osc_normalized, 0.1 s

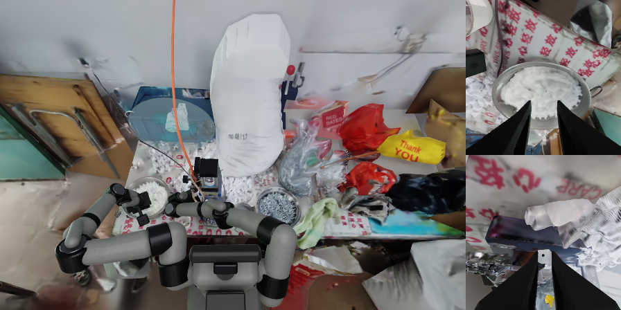R 382 131 58, 9 -53 -84, 98 21 -2, 15. L 318 380 173, 11 0 -99, -41 91 -4, 30. Camera -156 1 1302, 56 -3 -83, -2 -100 3

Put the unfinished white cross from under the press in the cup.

[-0.023, 0.057, 0.055, 0.041, 0.018, 0.053, 1.00, 0.000, 0.000, 0.000, 0.000, 0.000, 0.000, 0.29]
